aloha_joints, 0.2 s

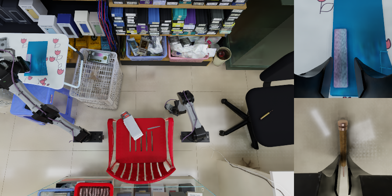R joints 14 189 74 35 -12 -52, 244 -329 16, 12 25 -96, 92 -40 1, 10. L joints 46 127 141 -50 37 25, 452 742 727, 88 6 -47, 5 -100 -3, 40. Camera -16 -5 1738, 23 -2 -97, 0 -100 2
[0.808, 2.213, 2.464, -0.876, 0.638, 0.439, 0.46, 0.242, 3.299, 1.294, 0.619, -0.218, -0.900, 0.12]

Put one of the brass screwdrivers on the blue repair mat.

[0.823, 2.286, 2.623, -0.991, 0.650, 0.451, 0.45, 0.238, 3.304, 1.300, 0.602, -0.211, -0.887, 0.00]
